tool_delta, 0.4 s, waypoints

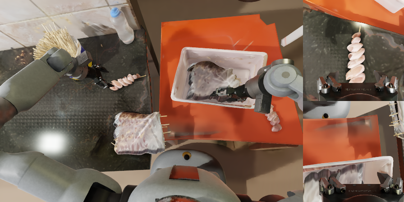R 144 860 235, -49 87 9, -86 -49 14, 82. L -359 871 362, 31 94 13, 39 0 -92, 81. Camera 973, -17 95 26, 98 17 0

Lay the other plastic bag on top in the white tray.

R615568547448501500501 L500500500500500500499
